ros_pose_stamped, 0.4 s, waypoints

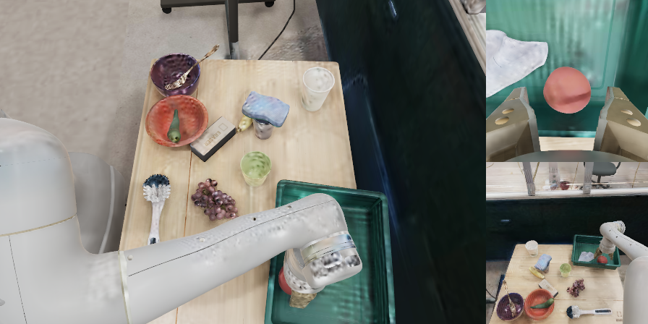R 682 -287 74, 0 0 -100, -14 -99 0, 98. Camera 556 -406 853, 2 45 -89, 100 -4 0
pose: {position: {x: 0.6823, y: -0.2867, z: 0.0736}, orientation: {x: 0.997, y: -0.073, z: 0.001, w: 0.002}}
gripper: {position: 0.0985}

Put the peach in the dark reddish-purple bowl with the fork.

pose: {position: {x: 0.6807, y: -0.2863, z: 0.0400}, orientation: {x: 0.997, y: -0.071, z: 0.003, w: 0.003}}
gripper: {position: 0.0953}
